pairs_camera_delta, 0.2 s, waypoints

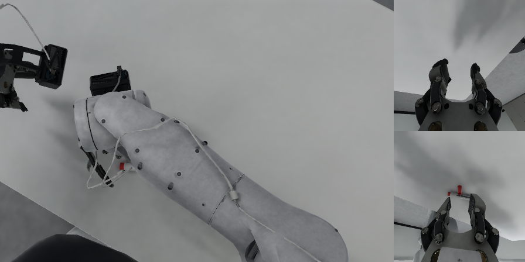R -114 31 994, 0 18 98, 98 -21 4, 43. L -322 -73 991, 18 28 94, -9 96 -26, 48. Camera 1045, 0 -18 -98

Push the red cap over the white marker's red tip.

R: position x=+1 y=+3 z=+24 rotation rx=-0.4 ry=-0.1 rz=+0.5 grip=-11 | L: position x=+0 y=+0 z=+0 rotation rx=+0.1 ry=+0.0 rz=-0.1 grip=+1
